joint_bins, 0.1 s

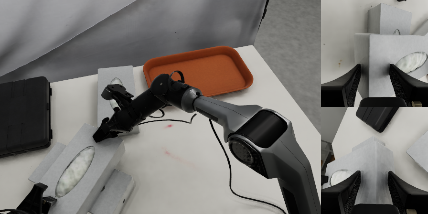R joints 32 133 -101 61 55 -39, 413 67 116, 1 81 -59, 52 -51 -69, 46. L joints -6 64 -30 -28 33 -36, 246 224 124, 47 -25 -85, 64 -56 52, 50. Camera 29 18 733, 56 -17 -81, -28 -96 0

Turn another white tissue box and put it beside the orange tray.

128 129 126 126 129 130 114 128 129 128 128 128 128 124
